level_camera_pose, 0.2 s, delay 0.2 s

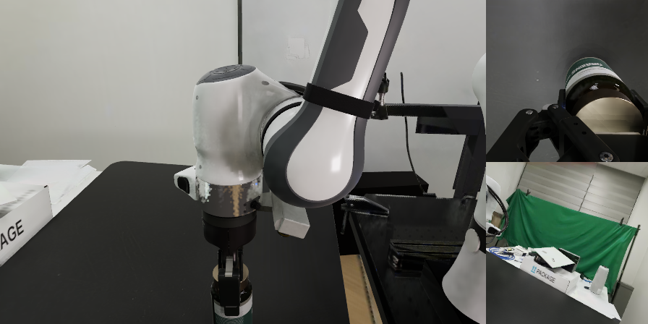R -16 430 453, 2 100 1, -1 1 -100, 65. Camera 521, 0 41 91, 100 0 0
R496607363502600501499501400065

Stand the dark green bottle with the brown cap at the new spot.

R495612362500600500497500400024
